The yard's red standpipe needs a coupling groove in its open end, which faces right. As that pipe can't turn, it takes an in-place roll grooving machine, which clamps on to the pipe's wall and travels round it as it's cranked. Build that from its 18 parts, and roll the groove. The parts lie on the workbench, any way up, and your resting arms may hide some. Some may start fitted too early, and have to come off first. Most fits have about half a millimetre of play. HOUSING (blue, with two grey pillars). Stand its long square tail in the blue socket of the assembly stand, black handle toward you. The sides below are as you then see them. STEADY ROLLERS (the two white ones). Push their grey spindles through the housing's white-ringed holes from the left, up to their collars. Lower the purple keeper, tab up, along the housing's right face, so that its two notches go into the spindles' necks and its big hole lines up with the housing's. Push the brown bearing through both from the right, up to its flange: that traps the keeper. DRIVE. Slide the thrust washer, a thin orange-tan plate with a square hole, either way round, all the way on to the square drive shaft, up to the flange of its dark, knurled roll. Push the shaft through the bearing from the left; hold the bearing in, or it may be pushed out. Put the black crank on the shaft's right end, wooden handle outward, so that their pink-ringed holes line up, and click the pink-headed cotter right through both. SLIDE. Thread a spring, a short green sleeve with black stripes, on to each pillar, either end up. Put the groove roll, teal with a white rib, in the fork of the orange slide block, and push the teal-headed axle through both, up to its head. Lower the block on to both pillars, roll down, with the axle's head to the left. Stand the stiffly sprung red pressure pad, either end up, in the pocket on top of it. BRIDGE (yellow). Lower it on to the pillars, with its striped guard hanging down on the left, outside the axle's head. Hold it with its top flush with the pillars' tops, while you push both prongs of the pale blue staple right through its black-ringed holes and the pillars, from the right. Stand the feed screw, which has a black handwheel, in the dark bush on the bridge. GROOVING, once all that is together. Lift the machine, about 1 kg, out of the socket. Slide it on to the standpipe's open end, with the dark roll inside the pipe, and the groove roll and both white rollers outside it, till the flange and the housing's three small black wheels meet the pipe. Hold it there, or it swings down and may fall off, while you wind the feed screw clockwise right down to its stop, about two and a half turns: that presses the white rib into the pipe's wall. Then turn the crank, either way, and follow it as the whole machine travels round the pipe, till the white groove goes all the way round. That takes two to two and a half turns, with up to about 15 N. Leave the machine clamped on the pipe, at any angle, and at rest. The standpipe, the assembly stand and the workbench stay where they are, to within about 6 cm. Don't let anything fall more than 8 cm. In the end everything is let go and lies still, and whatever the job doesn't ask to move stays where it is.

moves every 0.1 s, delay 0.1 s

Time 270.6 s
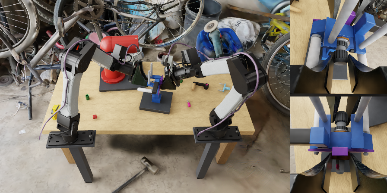C548 R523713457416551517520501598034 L507714460594520472481464409028

R494493502503498503490 L504497497
R494493502503498503490 L504497498
R494493502503498503490 L504497498502502498490
R494493502503498503490 L503497498502502498490
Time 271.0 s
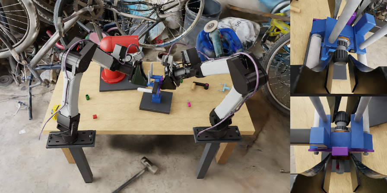C548 R523713457416551517520501598034 L507714460594520472481463409028

R494493502503498503490 L503498498502502498490
R494493502503498503490 L503498498502502498490
R494493502503498503490 L503498498502502498490
R494493502503498503490 L503497498502501498490
R498498500501499501490 L503497498502501498490
R501502498499500499490 L503498498502502498490
R501501499499500500524 L503498498503502498490
R500500500500500500524 L503498498503502498490
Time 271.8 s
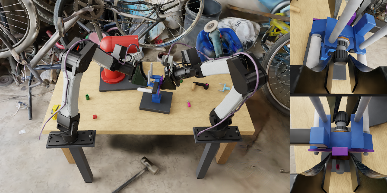C548 R522713457415551516520502598045 L507714460594520472481462409028

R500500500500500500521 L503497498503502498490
R502500501 L501497498
R502500501 L501497498
R502500502 L501498498
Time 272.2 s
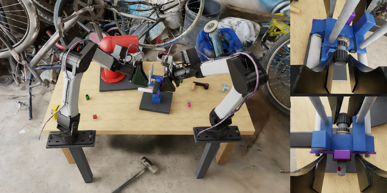C548 R522713457415551516520502598057 L508714460594520472481463409028

R502500502 L501498498
R502500501 L501498498
R502500501 L501498498
R502500501 L501498498
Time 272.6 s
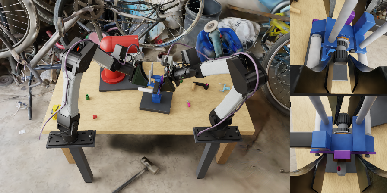C548 R522713457415551516520502598057 L508714460594520472480464409028

R502500501 L501498498
R502500501 L501498498
L501498498
L501498499
L501498499
R506499497499500499500 L501498499
R510499492497499498500 L501498499
R513494490496499498500 L501498499
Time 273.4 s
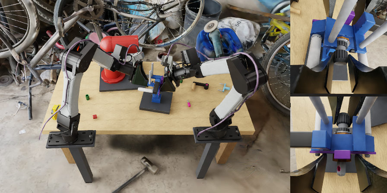C548 R523713457416551516519502598057 L508714460594520472480464409028

R516490489495500498500 L500498499
R517488490494501497500 L500498499
R518488490494502497500
R523492489492507495494
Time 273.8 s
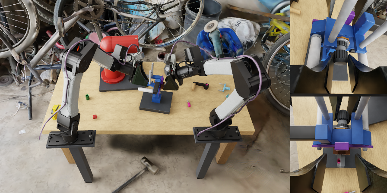C548 R527709456416552517521502598056 L508714460594520472480464409028

R528494488490512493494
R537503488487523490493
R545512488485534488500
R556524490483546487500
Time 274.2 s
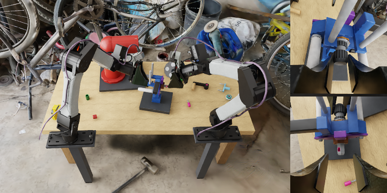C548 R535705455423556531539503592048 L508714460594520472480464409028

R565538489480555486500
R571543498480560487500
R573540506482562489500
R575532519486563491500
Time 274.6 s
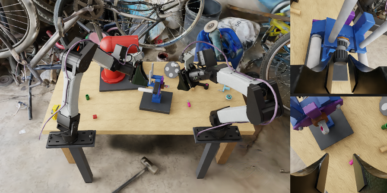C548 R552712457452568556579507560048 L508714460594520472480465409028

R576526525490563492500
R575520536494563493500
R573515545498562494500
R567510557504556495500
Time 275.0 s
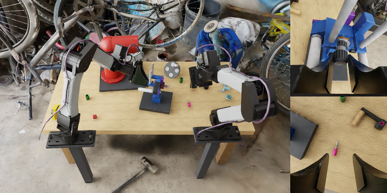C548 R570720464489577563599503514048 L508714460594520472480465409028

R560503566510549495500
R544511556510534496500
R531522541507521497500
R521525518502513497500
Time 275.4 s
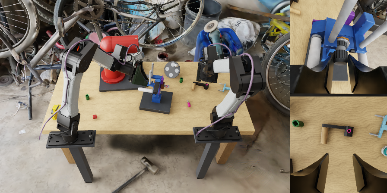C548 R583727480515576564598498480048 L508714460594520472480465409028

R516523504498509497500
R512513498498507498500
R511509496499507498500
R510507496499507498500
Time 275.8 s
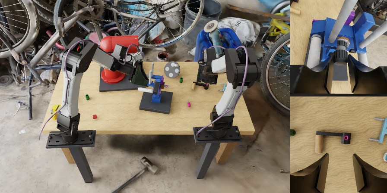C548 R585731482516576563597498478048 L508714460594520472480464409028

R510507495499506498500
R510508494498506498500
R510508494498506498500
R508508493498506498500
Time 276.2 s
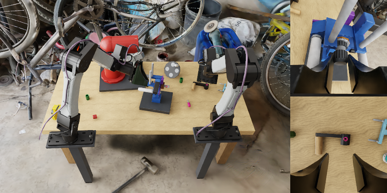C548 R586731482519576563597497475048 L508714460594520472480464409028

R506506494498504499500
R504504495498503499500
R502502497
R501502498
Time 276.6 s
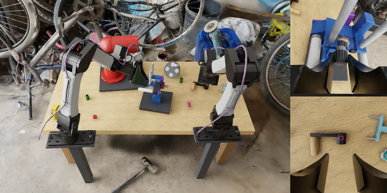C548 R587732481522576562596496472048 L508714460594520472480464409028

R500501498
R499501498
R499501498
R499501498
hold
R499501498
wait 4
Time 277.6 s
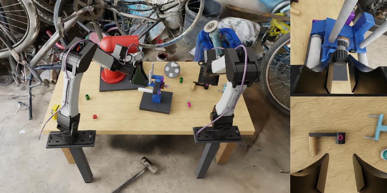C548 R588733481522576561596495471048 L508714460594519472480464409028

hold
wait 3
R500499510504499501500
R500499519508499501500
R501508523508498501500
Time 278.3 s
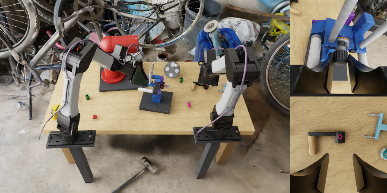C548 R588734481522577560596495472048 L508714460594519472480464409028

R503515527508498501500
R503518522506498501494
R502516518504498500494
R500510516505497500494
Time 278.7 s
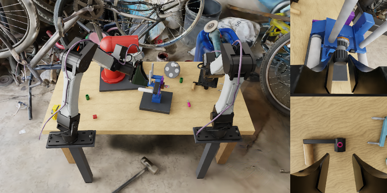C548 R589742484523577559595495470043 L508714460594519472480464409028

R500508516505497500500
R501507514504497500500
R501507511503498501500
R500502511503498501500
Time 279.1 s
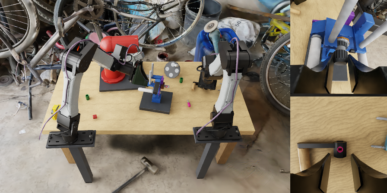C548 R590746485523578559595494470040 L508714460594519472480464409028

R499499511504497501500
R499499509503497501500
R499499509503497501500
R499499508503497500500
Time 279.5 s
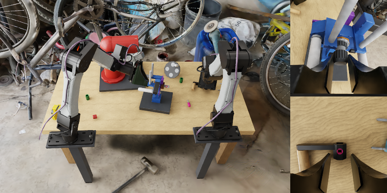C548 R590746485523577559595495470040 L508714460594519472480464409028

R499499508503497500500
R499499507502498500500
R499500504
R499500504
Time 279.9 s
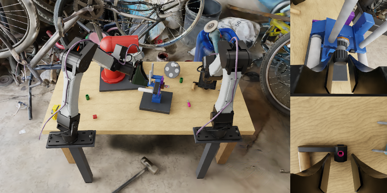C548 R590746486522576561596495471040 L508714460594519472480464409028

R499500503
R499500503
R499500502
hold
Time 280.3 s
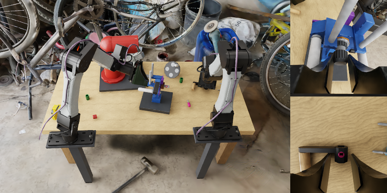C548 R590746487522576561596495472040 L508714460594519472480464409028

hold
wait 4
R500500500500500500460
R500500500500500500460
R501500499500500500478
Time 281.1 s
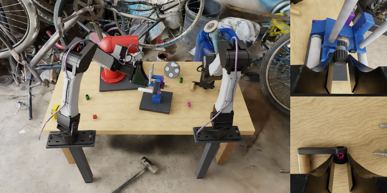C548 R589746487521576562596496472023 L508714460594519472480464409028

R501499499500500500478
R501499499500500500477
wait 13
R501497494497500500490
R501495489495500500490
R501487490495499499490
R501479491496499499490
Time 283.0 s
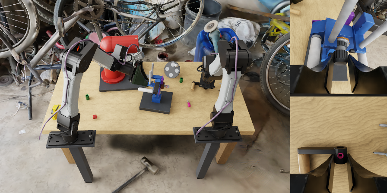C548 R589746486521577560596495473023 L508714460594519471480464409028

R493472495500492495490
R485465501504484493490
R471463495506472487490
R458465486507462482490
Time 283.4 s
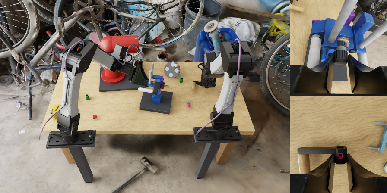C548 R587738486519576563598490483023 L508714460594519471480464409028

R451470472506455478490
R451473466506452475490
R454473465508452474490
R455473464510452474490
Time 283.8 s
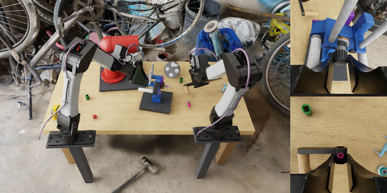C548 R570729477499569573590469530023 L508714460594519471480464409028

R458475462512453473490
R459476462514453473490
R462478462517455475490
R465478462519458476490
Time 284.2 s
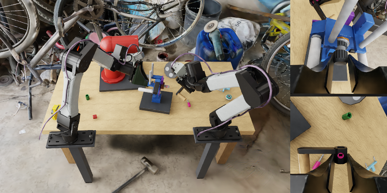C548 R554721465474561575555445563023 L508714460594519471480464409028

R469479466519464481490
R472479471519470485490
R478484481515480491490
R480488488512487495490
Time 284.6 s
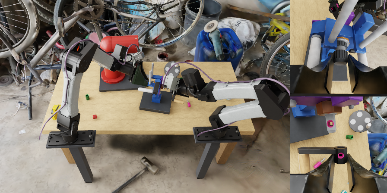C548 R541715455453552571519428566023 L508714460594519471480464409028

R487495495507494497490
R489498498504498499490
R493496501503500501490
R494491502504501504490
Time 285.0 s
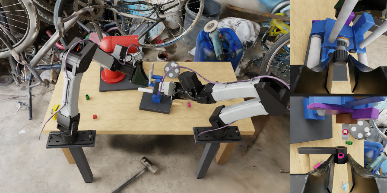C548 R539717453453556568511427567023 L508714460594519471480464409028

R494486503505501505490
R494486503505501506490
R494486503505501505490
R493486503505501505490
R494487503504500505490
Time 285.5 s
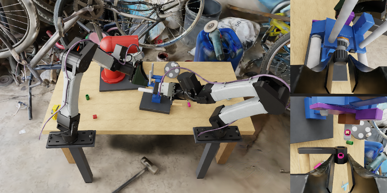C548 R539716454453554569512426566023 L508714460594519471480464409028

R496490502503500504490
R498492502502501503490
R499495501
R499498500
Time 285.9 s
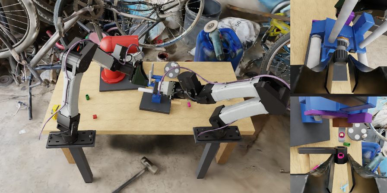C548 R538714454452551571514424564024 L508714460594519471480464409028

hold
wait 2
R498498501501500502490
R496496502501500503490
R495497502501500504490
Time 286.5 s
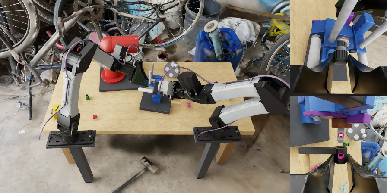C548 R537713454451550572515424563024 L508714460594519471480464409028

R495499501501500503490
R496501501
R497504500500500502490
R498506500
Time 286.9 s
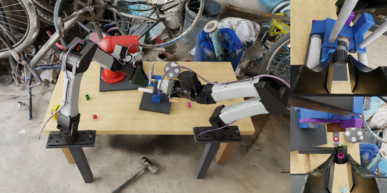C548 R536712455449546573518423561024 L508714460594519471480464409028

R498508500
R496509500
R495509499
R493508498
